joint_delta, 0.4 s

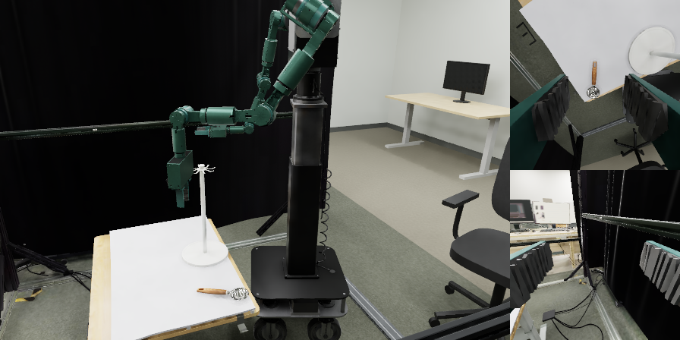R joints -85 75 95 -11 9 -69 12, 543 -475 412, 100 0 -3, 0 -100 1, 80. L joints 56 83 -87 -53 -9 87 -6, 477 451 391, 1 -1 -100, -13 -99 1, 49. Torso joints 247. Base. Camera 229 1690 957, -1 -94 -34, -100 1 0

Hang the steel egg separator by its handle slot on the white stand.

R487502523474486484503500 L508498500462498534501499 T470 B500500500
